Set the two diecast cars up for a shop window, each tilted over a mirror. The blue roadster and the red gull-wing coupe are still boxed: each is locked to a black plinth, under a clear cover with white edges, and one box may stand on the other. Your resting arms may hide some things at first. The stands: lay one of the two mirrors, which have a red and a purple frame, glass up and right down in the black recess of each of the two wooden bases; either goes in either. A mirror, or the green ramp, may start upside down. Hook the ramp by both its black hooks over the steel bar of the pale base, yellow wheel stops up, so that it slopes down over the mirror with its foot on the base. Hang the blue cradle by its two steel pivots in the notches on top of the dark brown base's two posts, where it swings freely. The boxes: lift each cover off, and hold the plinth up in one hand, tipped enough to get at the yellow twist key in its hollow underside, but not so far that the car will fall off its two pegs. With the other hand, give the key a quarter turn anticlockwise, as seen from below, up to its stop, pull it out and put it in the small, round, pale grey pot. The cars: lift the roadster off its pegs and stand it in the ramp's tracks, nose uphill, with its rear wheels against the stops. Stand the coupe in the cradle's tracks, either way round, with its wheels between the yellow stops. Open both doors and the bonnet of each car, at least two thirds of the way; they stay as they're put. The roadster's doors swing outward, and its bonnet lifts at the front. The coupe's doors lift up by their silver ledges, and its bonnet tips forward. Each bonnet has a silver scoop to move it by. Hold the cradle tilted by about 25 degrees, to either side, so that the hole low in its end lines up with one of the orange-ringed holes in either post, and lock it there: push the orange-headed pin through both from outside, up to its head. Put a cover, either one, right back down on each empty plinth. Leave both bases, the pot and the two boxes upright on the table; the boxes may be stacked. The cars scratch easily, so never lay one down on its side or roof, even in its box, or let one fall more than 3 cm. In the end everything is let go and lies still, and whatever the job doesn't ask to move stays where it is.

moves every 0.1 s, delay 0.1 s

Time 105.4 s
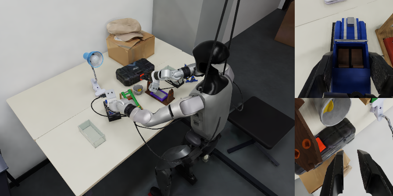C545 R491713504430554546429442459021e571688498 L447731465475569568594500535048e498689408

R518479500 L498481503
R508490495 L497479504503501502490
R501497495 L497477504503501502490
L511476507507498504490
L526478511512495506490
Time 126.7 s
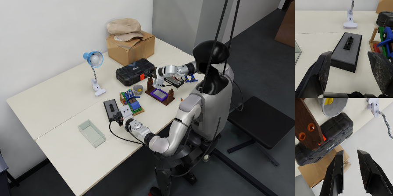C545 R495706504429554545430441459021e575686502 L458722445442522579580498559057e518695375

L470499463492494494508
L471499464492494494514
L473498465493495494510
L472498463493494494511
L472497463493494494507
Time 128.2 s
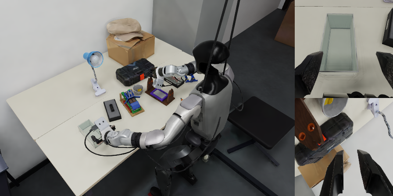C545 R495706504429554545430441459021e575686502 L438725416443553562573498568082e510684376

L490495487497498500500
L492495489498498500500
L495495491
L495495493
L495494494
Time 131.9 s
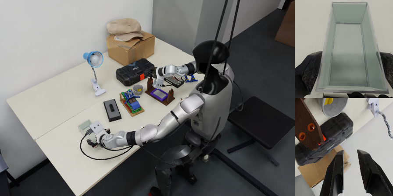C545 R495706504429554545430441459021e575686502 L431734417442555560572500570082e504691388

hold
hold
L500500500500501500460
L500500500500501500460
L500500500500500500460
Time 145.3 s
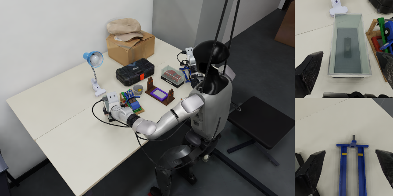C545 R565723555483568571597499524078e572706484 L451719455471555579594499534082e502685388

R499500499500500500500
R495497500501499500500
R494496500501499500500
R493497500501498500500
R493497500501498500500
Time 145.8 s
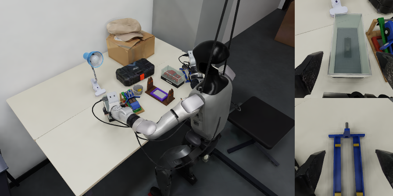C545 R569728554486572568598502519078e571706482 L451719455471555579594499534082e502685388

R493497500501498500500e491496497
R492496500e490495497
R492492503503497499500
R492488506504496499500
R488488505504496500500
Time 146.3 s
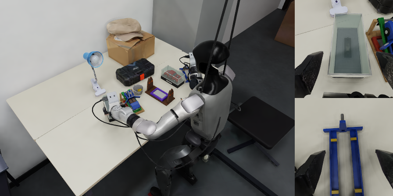C545 R571731552488575565599503516078e569705481 L451719455471555579594499534082e502685388

R488487505504496500500
R488487505505496500500
R490489504504496499500
R494492503503498500500
R497496501
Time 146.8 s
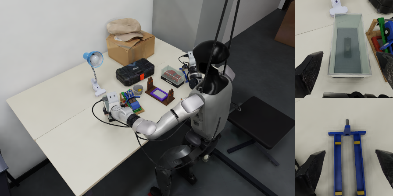C545 R568729553486573567598502519078e569705481 L451719455471555579594499534082e502685388

hold
hold
hold
hold
R499509504
R498516508
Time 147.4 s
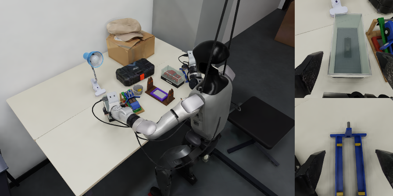C545 R568728554485572568598502519078e569705481 L451719455471555579594499534082e502685388

R498521509
R497519508
R498512505
R498509504
R499508504
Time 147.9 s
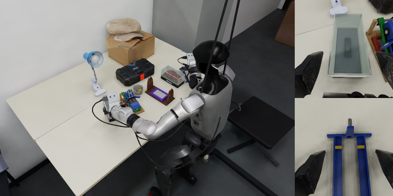C545 R567735556485572568598502519078e568705481 L451719455471555579594499534082e502685388

R499509505
R499508505
R499507504
R499507504
R499506504
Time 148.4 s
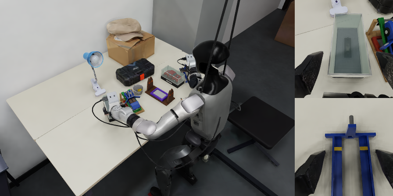C545 R567738558485572568598502519078e569705482 L451719455471555579594499534082e502685388

R499503503
R499501502
hold
hold
hold
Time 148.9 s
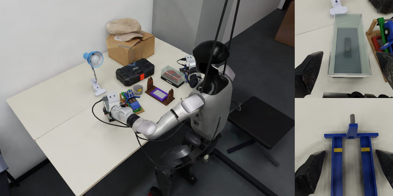C545 R567740559485572568598502520078e569705482 L451719455471555579594499534082e502685388

hold
hold
hold
R500500500500499500460
R500500500500499500460
R501500500500499500460
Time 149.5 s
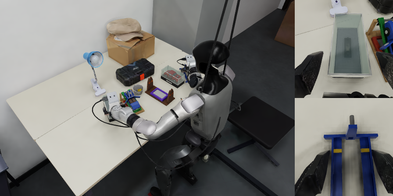C545 R567739559485572568598502519062e569705482 L451719455471555579594499534082e502685388

R501500499500500499460
R501500499500500499460
R502501499500500499460
hold
hold
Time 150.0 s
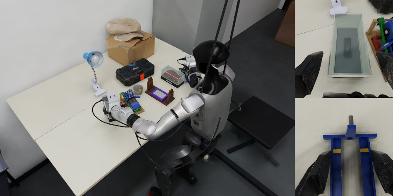C545 R566739559484572568598502520059e569705482 L451719455471555579594499534082e502685388

R502501499
R502502499
R502502499
R501502499
hold
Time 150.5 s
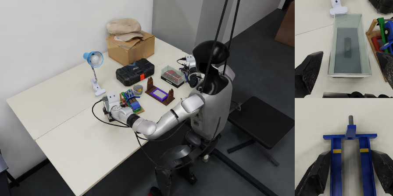C545 R567739559485572568598502520059e570705482 L451719455471555579594499534082e502685388

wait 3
Re513507503
Re527512505
R497500499e536513509
R490500498499498503490e537509510
R492500497499498502490e540506511
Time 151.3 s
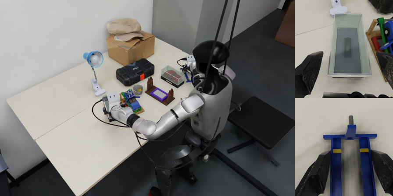C545 R568739560486571569598501519059e577708484 L451719455471555579594499534082e502685388

R498502496e544503512
R501505493497498497490e547499513
R505507493497499496490e521501505
R507509492496500496490e521499504
R514506496497503495490e503501499
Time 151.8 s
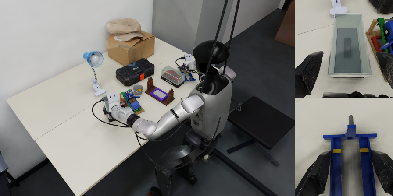C545 R564738559481570569597504522059e589709488 L451719455471555579594499534082e502685388

R510501499499501497490e518497506
R509503498498502497490e502501500
R505502498e516498505
R501502497e496501498
R495500497499499503490e510498503
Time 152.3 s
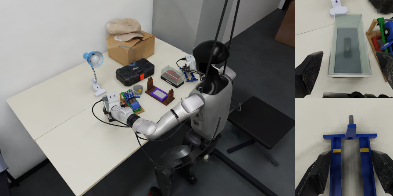C545 R568739560486571569598499520059e591709488 L451719455471555579594499534082e502685388

R498501498e493501497
R496500498e509498503
Re493501498
R496500499e509497504
Re492501498
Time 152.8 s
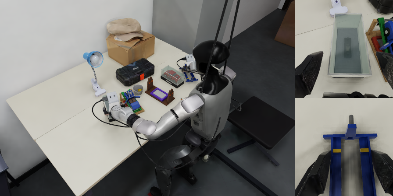C545 R567739559485571568598501521059e592709488 L451719455471555579594499534082e502685388

Re508498504
R501502498e491502497
Re508498504
R502501499e492501497
Re508497504
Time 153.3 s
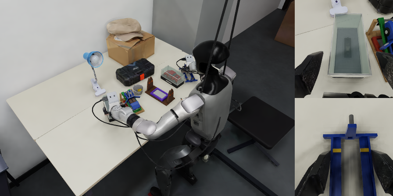C545 R567739559484571568598501521059e591710488 L451719455471555579594499534082e502685388

R502501500e491501498
Re508497504
Re491501497
Re508498504
R501502499e491501497
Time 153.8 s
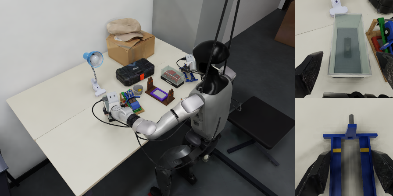C545 R566739559484571568598501521059e592709488 L451719455471555579594499534082e502685388

Re508497504
R501501499e491501497
Re508498504
R500502498e491501497
Re509498504
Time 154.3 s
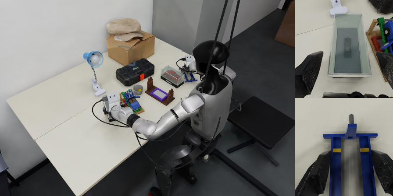C545 R566739559484571568598501521059e591709488 L451719455471555579594499534082e502685388

R502502499e492501497
Re508497504
R503501500e491501498
Re508498504
R501501499e491501497
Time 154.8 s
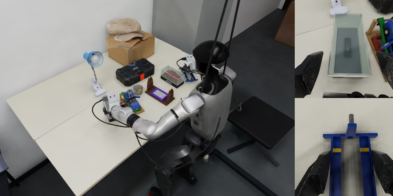C545 R567739559485571568598501521059e592709488 L451719455471555579594499534082e502685388

Re508498504
R501501499e492501497
Re508498504
R501502498e491501497
Re508498504
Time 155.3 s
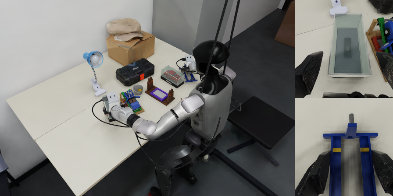C545 R567739559484572568598501521059e591710488 L451719455471555579594499534082e502685388

R502502499e492501497
Re508497504
R501503498e491501497
R499498501e508497504
Re492501498
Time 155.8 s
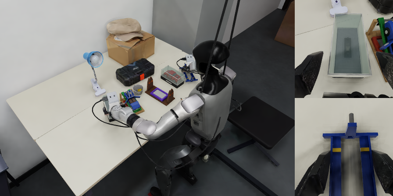C545 R567739559485572568598501521059e592709488 L451719455471555579594499534082e502685388

R500498501e509497505
R500502498e492501497
R499498501e508497504
R501502499e492501498
R500497502e508497505
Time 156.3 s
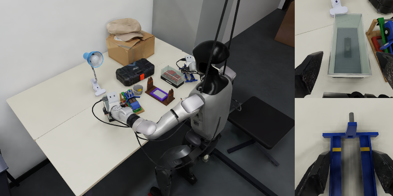C545 R567739559485572568598501521059e591710488 L451719455471555579594499534082e502685388

R502501499e492501497
Re508497504
R501502499e491501497
R499498501e508497504
R502503498e491501497
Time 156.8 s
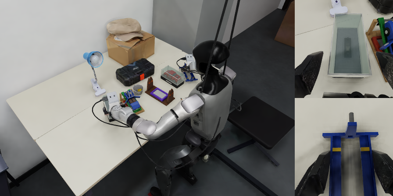C545 R566739559484571568598501521059e592709488 L451719455471555579594499534082e502685388

hold
R501502499
R502496503
R499497502
R497498501
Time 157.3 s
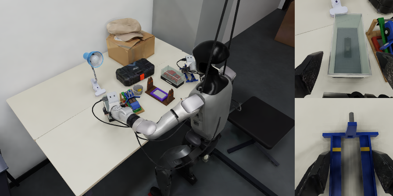C545 R567740558485572567598500521059e590710487 L451719455471555579594499534082e502685388

R497498501
R498498501
hold
hold
hold
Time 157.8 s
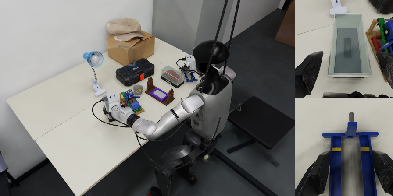C545 R567739559485572568598501521059e590709488 L451719455471555579594499534082e502685388

hold
R500486499
R501472500
R501472499
R502480499
R497485495496493499490
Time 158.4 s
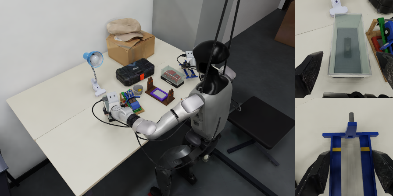C545 R566731559484571568598501521059e588707490 L451719455471555579594499534082e502685388

R493483494493485499490
R489483491491481499490
R485486488489479499490
R477488483488477500490
R472486481488477501490
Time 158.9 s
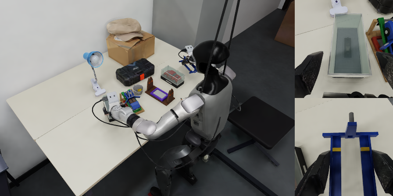C545 R564722558473577558591501541059e593699498 L451719455471555579594499534082e502685388

R466484477489477503490
R463483474490478503490
R463486473493483504490
R465490473495488505490
R467491475497492505490
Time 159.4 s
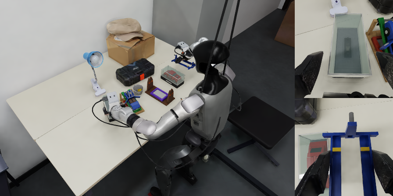C545 R549713549456581539574509566059e595688505 L451719455471555579594499534082e502685388

R467490475498494506490
R468490475499496506490
R468491475500498506490e494506497
R468490475502500507490e497506497
R468494471502500506490
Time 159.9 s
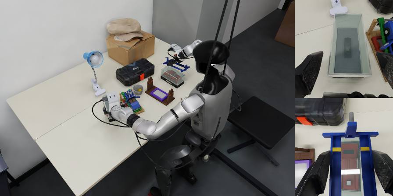C545 R534710539448577536568513572059e588691504 L451719455471555579594499534082e502685388

R470499469500500505490
R475503469500501503490
R478504470500502503490
R479505469500502503490
R481506470
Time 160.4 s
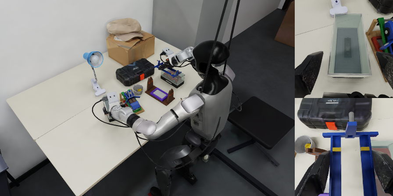C545 R520708524441571538566515574059e582695500 L451719455471555579594499534082e502685388

R484507471
R487508474500502499490
R491507480e494505493
R494508485499501499490e497504495
R496510487
